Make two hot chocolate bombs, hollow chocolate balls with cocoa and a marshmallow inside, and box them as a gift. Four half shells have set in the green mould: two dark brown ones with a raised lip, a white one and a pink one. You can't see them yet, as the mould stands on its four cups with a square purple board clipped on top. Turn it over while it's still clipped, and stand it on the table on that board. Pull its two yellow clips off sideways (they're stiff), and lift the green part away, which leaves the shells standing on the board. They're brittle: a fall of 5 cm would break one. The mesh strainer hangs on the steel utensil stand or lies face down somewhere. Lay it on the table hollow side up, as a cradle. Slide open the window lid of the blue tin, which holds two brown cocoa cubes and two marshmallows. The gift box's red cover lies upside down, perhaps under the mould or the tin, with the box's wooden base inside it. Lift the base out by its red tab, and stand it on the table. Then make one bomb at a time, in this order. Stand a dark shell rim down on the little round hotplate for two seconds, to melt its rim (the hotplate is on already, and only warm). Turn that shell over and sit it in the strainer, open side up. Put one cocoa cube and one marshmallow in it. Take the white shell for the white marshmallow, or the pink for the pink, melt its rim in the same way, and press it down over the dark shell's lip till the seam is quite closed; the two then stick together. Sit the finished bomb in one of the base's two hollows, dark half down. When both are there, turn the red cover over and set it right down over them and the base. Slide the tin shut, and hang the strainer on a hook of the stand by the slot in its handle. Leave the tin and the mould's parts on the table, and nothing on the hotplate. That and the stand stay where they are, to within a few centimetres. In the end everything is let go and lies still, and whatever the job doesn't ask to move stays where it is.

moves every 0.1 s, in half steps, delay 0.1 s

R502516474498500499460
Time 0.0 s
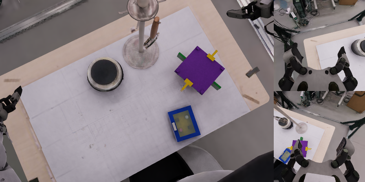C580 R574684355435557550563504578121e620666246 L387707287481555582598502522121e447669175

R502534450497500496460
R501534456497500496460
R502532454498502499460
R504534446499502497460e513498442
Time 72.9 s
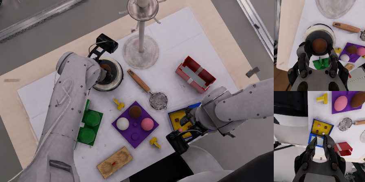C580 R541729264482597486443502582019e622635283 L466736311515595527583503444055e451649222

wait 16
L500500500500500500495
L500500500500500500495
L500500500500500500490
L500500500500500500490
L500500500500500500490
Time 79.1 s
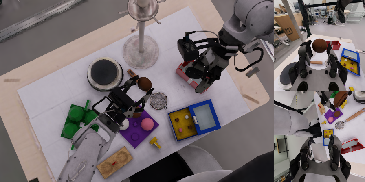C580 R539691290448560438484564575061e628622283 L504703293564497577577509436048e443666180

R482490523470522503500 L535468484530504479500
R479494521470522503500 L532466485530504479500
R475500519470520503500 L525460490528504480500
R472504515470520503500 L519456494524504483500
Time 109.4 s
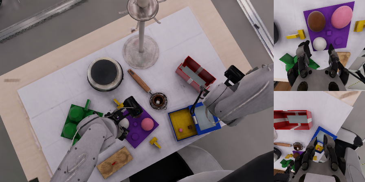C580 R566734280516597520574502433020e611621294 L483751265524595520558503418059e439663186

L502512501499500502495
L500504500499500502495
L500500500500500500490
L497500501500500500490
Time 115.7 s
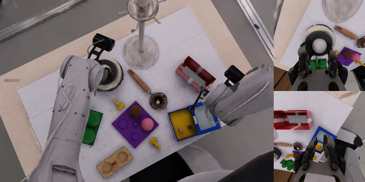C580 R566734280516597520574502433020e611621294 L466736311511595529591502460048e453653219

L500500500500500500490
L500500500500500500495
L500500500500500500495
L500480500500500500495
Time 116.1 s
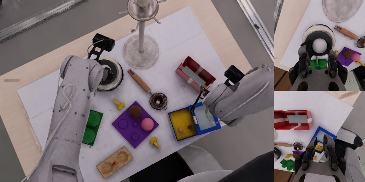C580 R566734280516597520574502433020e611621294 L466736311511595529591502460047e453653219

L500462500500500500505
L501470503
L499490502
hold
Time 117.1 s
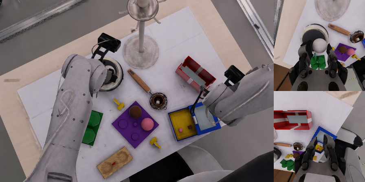C580 R566734280516597520574502433020e611621294 L470729309512595528589502454047e450654216

L553480464498524499500
L562478464499526497500
L543484476501518498500
L542498474500516500500
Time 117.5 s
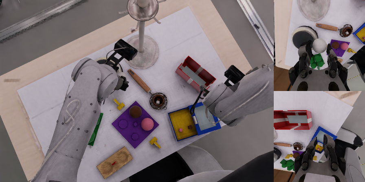C580 R566734280516597520574502433020e611621294 L482724302519595525579501439047e449657212

L553508464498522499500
L565514458499526497500
L544508473500518500500
L541518475500518500500
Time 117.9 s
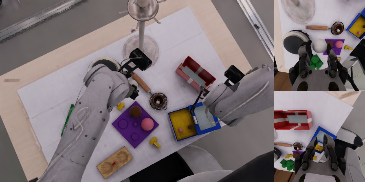C580 R566734280516597520574502433020e611621294 L492726295522595521570500428047e449658210

L549530473499522497500e507500504
L554540466499524497500e510502503
L536528477500518500500
L531522482498514499500
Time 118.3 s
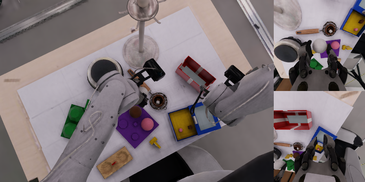C580 R566734280516597520574502433020e611621294 L501731290526595518558499419047e451659210

L530522484498512499500
L528522485500512500500
L522518486500510500500
L519514489500508500500
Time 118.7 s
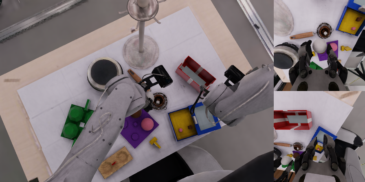C580 R566734280516597520574502433020e611621294 L506735287528595515552498415047e453660210

L515512492500508500500
L515510492500506500500
L512508493500506500500
L514508494
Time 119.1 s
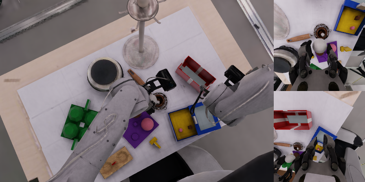C580 R566734280516597520574502433020e611621294 L509738285529595514547498412047e454660211

L512508495500504500500
L511506496
L505504498
hold
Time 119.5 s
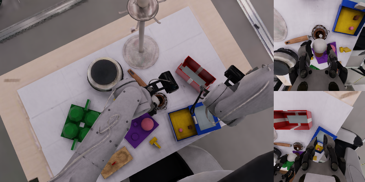C580 R566734280516597520574502433020e611621294 L511739284529595513545498411047e455660211

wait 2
L516508508501502498500
L528516516
L528516516
L522516513
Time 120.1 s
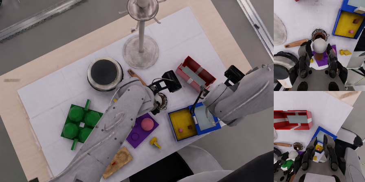C580 R566734280516597520574502433020e611621294 L514741286530594513545498411047e459660213

L515514510
L508514506
L503512504
L502510501
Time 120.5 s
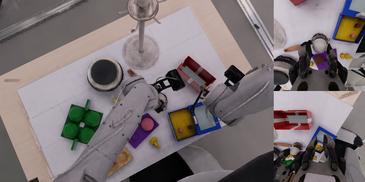C580 R566734280516597520574502433020e611621294 L517745287530594513545498411047e463660215

L502508501
L502508501
L500508500
L502506501
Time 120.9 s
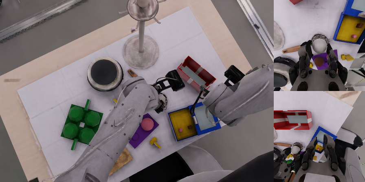C580 R566734280516597520574502433020e611621294 L517746287530595513545498411047e464659215

L502506501
L502504501
L500506500
L500506500
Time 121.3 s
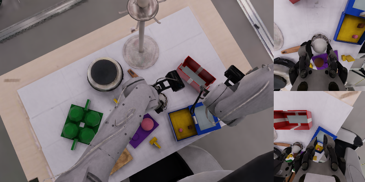C580 R566734280516597520574502433020e611621294 L517748287530594513545498411047e464659216

L499506497
L497506496
L499506497
L499504497
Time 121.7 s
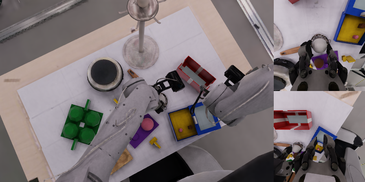C580 R566734280516597520574502433020e611621294 L517748287530594513544498410047e465659216

L497504496
L497504496
L498500499
L499498502
L499494502
L497490501
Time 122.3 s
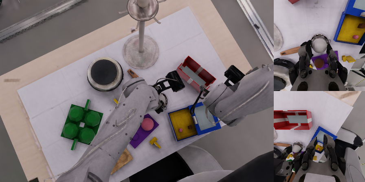C580 R566734280516597520574502433020e611621294 L517748287530594513544498410047e464659216

L499480502
L499474502
L501456503
L500442504
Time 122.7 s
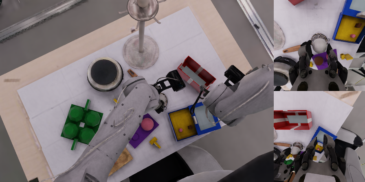C580 R566734280516597520574502433020e611621294 L517744287530595512544498410047e463659215

L502460505
L500484504
hold
hold
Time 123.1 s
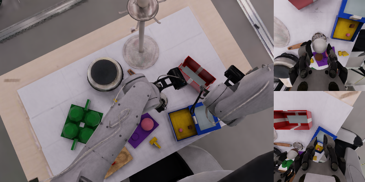C580 R566734280516597520574502433020e611621294 L517738287530595513544498410047e460659214

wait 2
L485490477
L470482452499498502500
L475488461
L479484461503498499500
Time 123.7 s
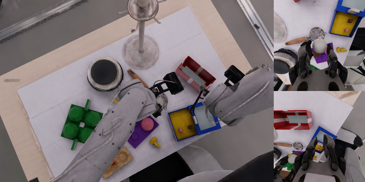C580 R566734280516597520574502433020e611621294 L513736282529595513545498411047e455661209

L471476450503496499500
L466478443500496500500
L467480444502496501500
L466482441
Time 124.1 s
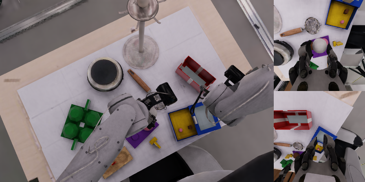C580 R566734280516597520574502433020e611621294 L507732272528595515548499412047e446663199

L466484441499498502500
L464488442499496502500
L465492440502496501500
L465496440
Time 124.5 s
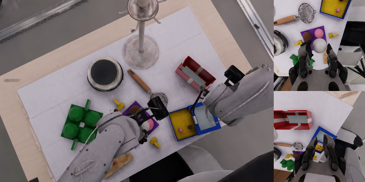C580 R566734280516597520574502433020e611621294 L500729260527595516550500413047e438662188

L466500441502496501500
L464502442e457474446
L466504441502496501500e462474450
L480504464
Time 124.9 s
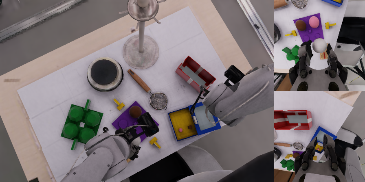C580 R566734280516597520574502433020e611621294 L493729248526595518552502415047e430658177

L486504469
L485502472
L483504472
L486502478500498500500
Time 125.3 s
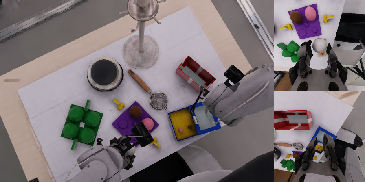C580 R566734280516597520574502433020e611621294 L489730242526595518553502415047e426655171

L491502482
L491500487
L493500488
L492500489502498501500
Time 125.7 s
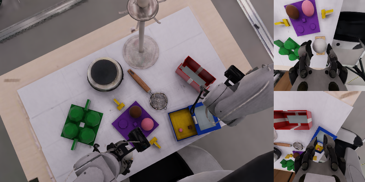C580 R566734280516597520574502433020e611621294 L487730238525595518554502416047e424653167

L493502488
L495502488
L496500494
hold
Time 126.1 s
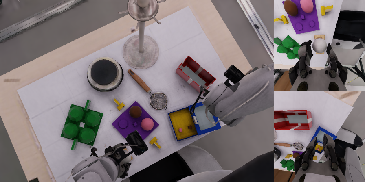C580 R566734280516597520574502433020e611621294 L485730236525595519554502416047e423652165

hold
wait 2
L496530500
L490560497500498500500
L491550491
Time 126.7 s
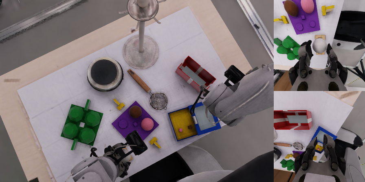C580 R566734280516597520574502433020e611621294 L485733236525595520555503416047e424652165

L497546492
L497556496
L495552491
L496536494
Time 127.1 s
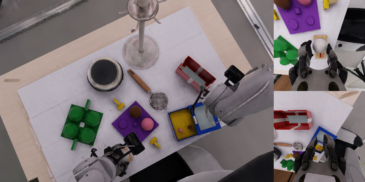C580 R566734280516597520574502433020e611621294 L483744235525595520555503417047e426654165

L501522498
L499516497
L501508498500500500514
L501504498499500502509
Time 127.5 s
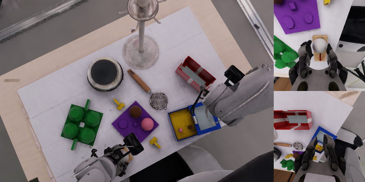C580 R566734280516597520574502433020e611621294 L483748235525595519555503417049e427655165

L501502498499500502505
hold
hold
hold
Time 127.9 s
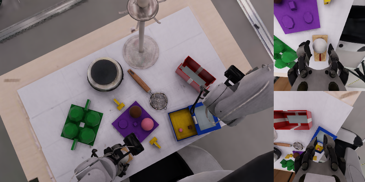C580 R566734280516597520574502433020e611621294 L483748235524595519555503417056e427655165

L499488497
L495476496
L488456492
L482444491
L488462497
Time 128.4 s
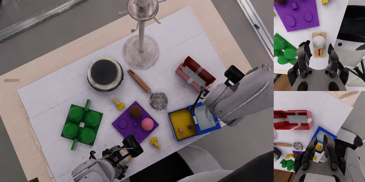C580 R566734280516597520574502433020e611621294 L482744233524595519555503417056e425653164

L495488502
hold
hold
L505484527
L512468553
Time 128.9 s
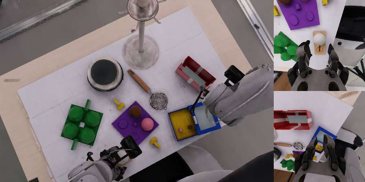C580 R566734280516597520574502433020e611621294 L481739233524595519555503417056e424651164

L521452579
L522448587
L522466587
L519486580
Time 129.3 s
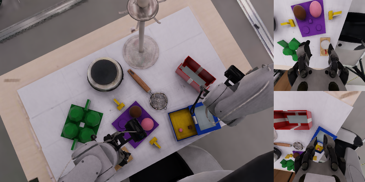C580 R566734280516597520574502433020e611621294 L485730247524595519555502417056e426655173

L515496565501498498500
L516512563
L516528559
L515532552
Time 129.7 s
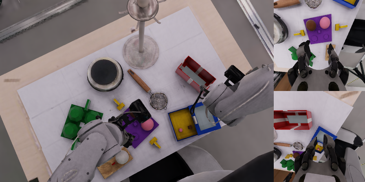C580 R566734280516597520574502433020e611621294 L489731261525595520556503417056e432659184

L508520533
L505516527499498502500
L507518528
L509518527
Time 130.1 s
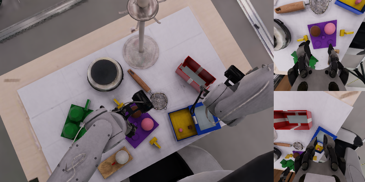C580 R566734280516597520574502433020e611621294 L490736268524595519557503418056e436660190

L506514521
L506512516
L504510515
L505508513
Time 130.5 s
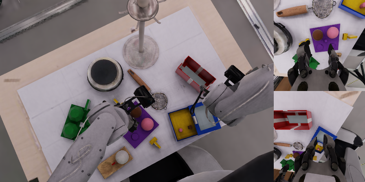C580 R566734280516597520574502433020e611621294 L492738272524595519557503418056e439661194

L503508512
L503508512
L502508510
L502504505
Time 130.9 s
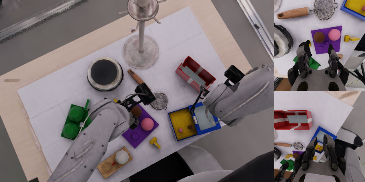C580 R566734280516597520574502433020e611621294 L492740274524595519557503418056e441661196

hold
hold
hold
L504524506
L508548511500498500500
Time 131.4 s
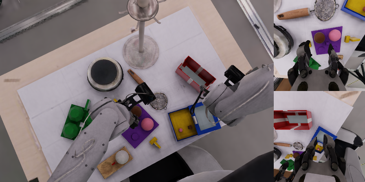C580 R566734280516597520574502433020e611621294 L493741275524595520557503418056e442662197

L505536503
L506530501
L509534504
L506526501
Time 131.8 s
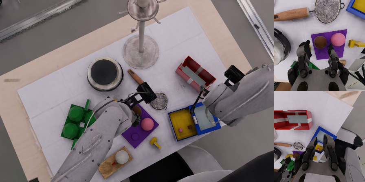C580 R566734280516597520574502433020e611621294 L494749276524595520558503418056e445663199

L504518500
L504518502
L503514499500500500495
L501504498500500500495
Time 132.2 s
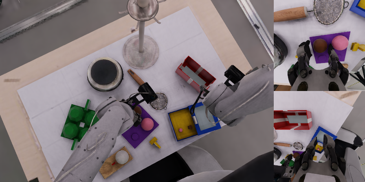C580 R566734280516597520574502433020e611621294 L495752277523595520558503418055e448663200

L501500498500500500490
L500500500500500500490
L500500500500500500490
L501502498500500500490
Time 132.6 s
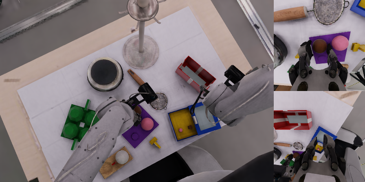C580 R566734280516597520574502433020e611621294 L495753277523595520558503418047e448663200

L501502498500500500495
L501500498500500500495
L501494498498500499495
L501486498498500499505
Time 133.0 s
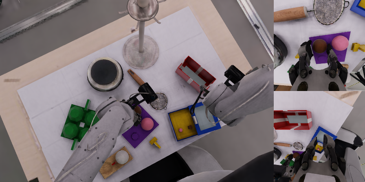C580 R566734280516597520574502433020e611621294 L495753277524595520558503418047e448663200

L499474502
L498466504
L498476504
L499490502
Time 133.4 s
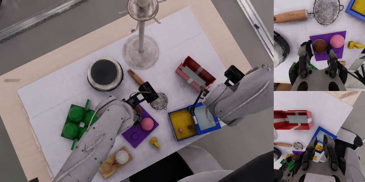C580 R566734280516597520574502433020e611621294 L495748277524595519557502418047e446663200

hold
hold
hold
L477478524500492500500
L458456550500484500500
